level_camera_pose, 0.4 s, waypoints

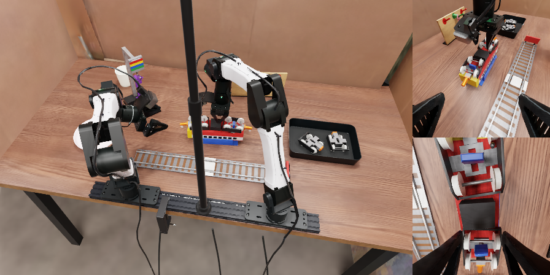R 54 803 810, -3 100 4, 14 -3 99, 45. L -160 725 727, 83 45 32, 36 2 -93, 89. Camera 919, 0 75 66, 100 0 0
R513701453497600504514497599045 L460681432583545532536502407089

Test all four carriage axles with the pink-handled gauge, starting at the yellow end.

R527697462484596524554488583040 L460681432583545532536501407089
